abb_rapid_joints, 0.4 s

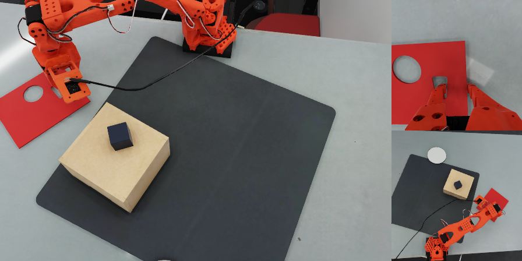R joints 63 56 -51 81 21, 134 -258 14, 3 -6 -100, -71 70 -6, 26. Camera 419 45 514, -40 -7 -91, -16 99 -1
MoveAbsJ [62.9,55.8,-50.7,80.9,21.3], vmax, fine, tool0;
g_MoveTo 25.9;

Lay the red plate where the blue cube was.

MoveAbsJ [62.0,47.1,-48.5,86.5,21.7], vmax, fine, tool0;
g_MoveTo 0.0;
